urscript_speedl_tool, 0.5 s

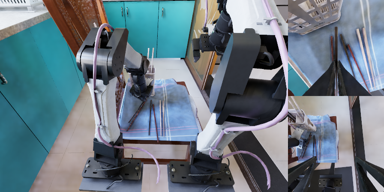R 227 233 504, 4 87 49, 100 -1 -6, 90. L -22 495 602, 11 97 23, 91 0 -41, 5. Camera 556, -3 62 79, 100 4 0

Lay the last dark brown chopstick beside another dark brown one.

speedl(in_tool([0.000, 0.000, 0.000, 0.00, 0.00, 0.00]), a=5) # right
rq_move(0) # right
speedl(in_tool([-0.013, 0.021, -0.001, 0.06, 0.00, -0.24]), a=5) # left
rq_move(255) # left
